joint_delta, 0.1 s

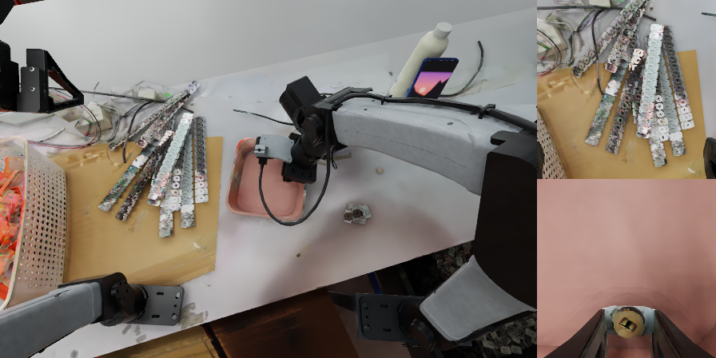R joints 34 111 72 -42 -14 -50, 294 -30 32, 0 30 -95, 100 -8 -3, 29. L joints 12 76 97 -85 5 11, 269 320 308, 46 0 -89, -1 -100 0, 98. Camera 56 -4 554, 39 4 -92, 5 -100 -2

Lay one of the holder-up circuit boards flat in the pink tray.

R503507496517505504494
